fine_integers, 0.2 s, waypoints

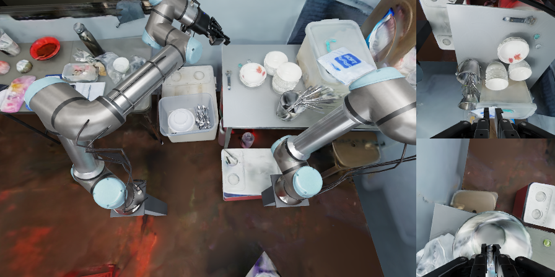R 325 -976 253, 3 1 -100, -17 98 0, 12. L 552 -101 434, -1 -77 -64, 100 0 -1, 12. Camera -142 7 1076, 38 -1 -92, -6 -100 -1
32512,-97648,25272,-2690,30955,96,1207,55221,-10085,43428,17028,17070,-7999,1151

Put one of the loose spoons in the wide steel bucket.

32671,-96352,15880,-2664,30655,192,0,55215,-10085,43425,17030,17074,-8003,1208
